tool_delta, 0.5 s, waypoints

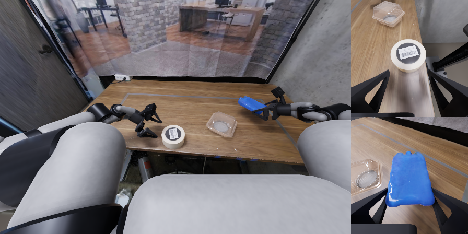R 460 409 462, -46 58 67, 83 1 56, 88. L -86 428 341, 78 62 -9, -12 0 -99, 89. Base. Camera 509, 0 71 70, 100 0 0

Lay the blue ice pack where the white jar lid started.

R418582473482500512466 L500500500500500500501 B500500500
